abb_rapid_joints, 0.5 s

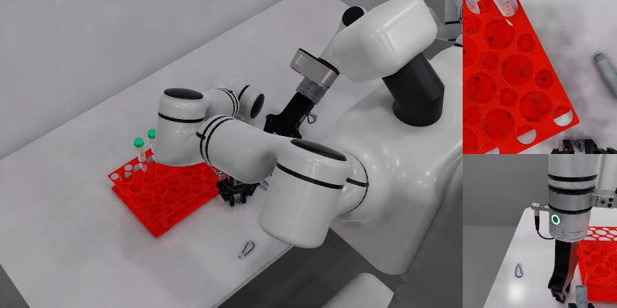R joints 26 96 -121 -60 113 62 -101, 290 -38 101, 0 82 -57, 100 0 0, 12. L joints -76 -107 -13 -64 100 -56 -49, 286 58 13, 0 1 -100, -48 -88 -1, 19. Camera -217 565 1118, 43 -42 -80, -70 -72 0
T_ROB_R: MoveAbsJ [26.0,95.7,-121.2,-60.3,112.5,61.8,-100.9], vmax, fine, tool0;
T_ROB_R: g_MoveTo 12.1;
T_ROB_L: MoveAbsJ [-75.7,-106.7,-13.2,-64.3,100.2,-55.8,-48.6], vmax, fine, tool0;
T_ROB_L: g_MoveTo 19.5;

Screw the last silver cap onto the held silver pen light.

T_ROB_R: g_MoveTo 0.0;
T_ROB_L: MoveAbsJ [-75.6,-106.7,-13.2,-64.4,100.2,-55.6,-48.6], vmax, fine, tool0;
T_ROB_L: g_MoveTo 0.0;
